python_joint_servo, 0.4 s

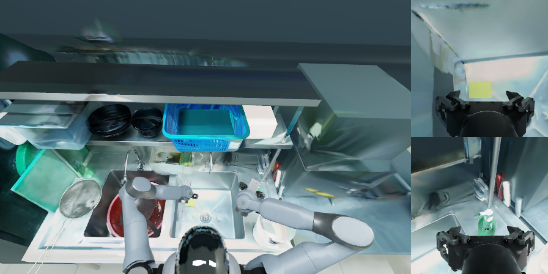R joints -95 -35 71 134 160 16 79, 441 -292 543, 57 -35 -74, -51 -86 0, 102. L joints 148 70 -72 -85 -147 6 -34, 546 98 174, 35 -4 -94, -12 -99 0, 102. Camera -42 4 1516, 67 -1 -74, 1 -100 3
right.servo_j([-1.658, -0.617, 1.245, 2.343, 2.800, 0.275, 1.371])
right.gripper.move(0.102)
left.servo_j([2.586, 1.227, -1.260, -1.487, -2.570, 0.097, -0.598])
left.gripper.move(0.102)

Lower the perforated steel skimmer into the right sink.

right.gripper.move(0.103)
left.servo_j([2.380, 1.030, -1.341, -1.868, -2.593, 0.008, -0.818])
left.gripper.move(0.085)
